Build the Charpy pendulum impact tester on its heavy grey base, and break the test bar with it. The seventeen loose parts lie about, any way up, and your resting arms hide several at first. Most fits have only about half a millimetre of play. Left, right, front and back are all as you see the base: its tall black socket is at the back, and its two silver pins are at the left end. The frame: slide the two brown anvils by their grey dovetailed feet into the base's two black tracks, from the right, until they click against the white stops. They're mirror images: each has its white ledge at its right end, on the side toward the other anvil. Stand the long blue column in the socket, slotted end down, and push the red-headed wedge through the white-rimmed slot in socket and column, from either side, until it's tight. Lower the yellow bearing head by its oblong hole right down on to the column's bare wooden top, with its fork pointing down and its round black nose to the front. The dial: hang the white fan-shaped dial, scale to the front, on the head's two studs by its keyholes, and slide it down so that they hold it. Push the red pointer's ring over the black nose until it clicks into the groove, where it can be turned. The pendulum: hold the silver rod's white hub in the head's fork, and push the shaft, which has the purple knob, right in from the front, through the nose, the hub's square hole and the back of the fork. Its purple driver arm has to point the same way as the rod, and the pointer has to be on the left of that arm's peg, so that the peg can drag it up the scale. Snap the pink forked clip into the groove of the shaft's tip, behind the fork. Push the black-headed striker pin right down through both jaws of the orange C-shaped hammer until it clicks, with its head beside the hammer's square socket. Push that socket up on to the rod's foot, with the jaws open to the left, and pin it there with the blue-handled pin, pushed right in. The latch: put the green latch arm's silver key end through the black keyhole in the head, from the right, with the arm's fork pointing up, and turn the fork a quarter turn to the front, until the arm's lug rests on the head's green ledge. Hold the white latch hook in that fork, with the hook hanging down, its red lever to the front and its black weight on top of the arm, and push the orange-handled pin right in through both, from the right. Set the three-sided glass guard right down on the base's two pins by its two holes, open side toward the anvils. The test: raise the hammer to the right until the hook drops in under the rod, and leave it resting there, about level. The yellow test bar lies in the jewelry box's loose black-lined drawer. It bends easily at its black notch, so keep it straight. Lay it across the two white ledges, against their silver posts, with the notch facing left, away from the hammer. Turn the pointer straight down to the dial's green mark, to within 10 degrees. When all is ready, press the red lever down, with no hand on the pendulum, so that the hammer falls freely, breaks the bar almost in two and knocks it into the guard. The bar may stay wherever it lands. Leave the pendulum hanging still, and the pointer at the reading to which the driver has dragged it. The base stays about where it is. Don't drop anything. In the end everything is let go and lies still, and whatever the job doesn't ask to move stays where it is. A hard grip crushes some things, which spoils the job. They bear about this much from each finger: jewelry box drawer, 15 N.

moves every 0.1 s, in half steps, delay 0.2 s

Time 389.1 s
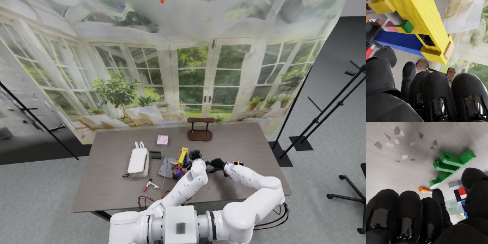C549 R541804393438576481533503406043e601711320 L505757387452586515528499596022e457752304

R494516496
R494516496
R494512496
R494512496
R494514498
